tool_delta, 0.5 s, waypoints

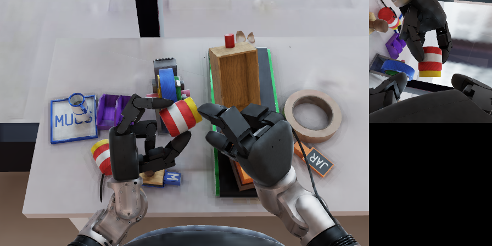R 36 516 302, -79 16 59, -20 -98 0, 64, tips -14 38 129, -17 113 126, -47 34 57. L -12 523 312, 89 -37 26, -45 -63 64, 43, tips 28 52 121, 31 104 127, 51 33 44. Camera 694, 0 86 51, 100 0 0

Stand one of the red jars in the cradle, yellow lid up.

R502501537499505502497t500499500i500500500 L500499500500500500457
